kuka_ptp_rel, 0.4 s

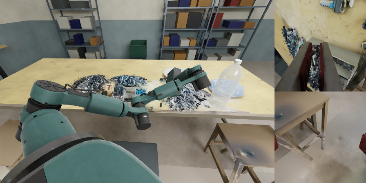R joints 118 -90 74 76 -9 -51 -158, 661 -410 -67, 81 -1 -58, -3 -100 -2, 86. L joints -142 -108 118 -61 31 119 32, 646 379 133, 20 61 -77, -67 -48 -56, 7. Base. Head 47 36. Camera 88 43 574, 55 59 -59, 72 -69 -1

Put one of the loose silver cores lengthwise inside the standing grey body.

L: PTP_REL {A1 0.92, A2 0.35, A3 16.88, A4 11.24, A5 -10.10, A6 1.59, A7 18.68}
L: GRIP(0.0)
